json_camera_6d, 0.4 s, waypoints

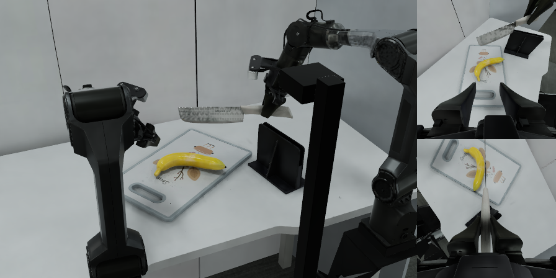R 146 -72 1301, -32 76 56, 12 -55 83, 18. L -142 -4 1199, 43 28 86, 81 30 -50, 49. Camera 800, 0 -85 -52
{"right": {"position": [0.146, -0.072, 1.301], "rotation": [-0.939, -0.333, -0.085, 0.121, -0.551, 0.826], "gripper": 0.018}, "left": {"position": [-0.142, -0.004, 1.199], "rotation": [0.404, -0.909, 0.100, 0.810, 0.304, -0.502], "gripper": 0.049}}

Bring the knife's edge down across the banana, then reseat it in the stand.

{"right": {"position": [0.194, -0.070, 1.251], "rotation": [-0.811, -0.544, 0.216, 0.513, -0.482, 0.710], "gripper": 0.000}, "left": {"position": [-0.138, -0.020, 1.190], "rotation": [0.386, -0.921, 0.058, 0.806, 0.307, -0.506], "gripper": 0.050}}
